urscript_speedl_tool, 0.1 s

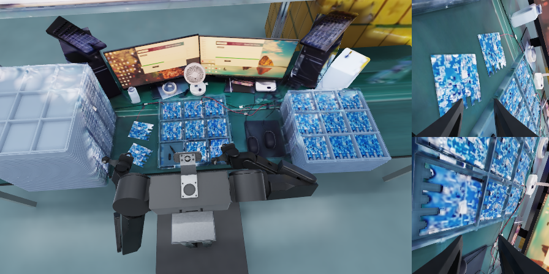R 92 1130 509, -27 68 68, -26 -73 63, 40. L -423 1128 462, -7 61 79, 40 -71 58, 35. Camera 1250, -1 89 46, 100 1 0

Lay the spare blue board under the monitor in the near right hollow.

halt
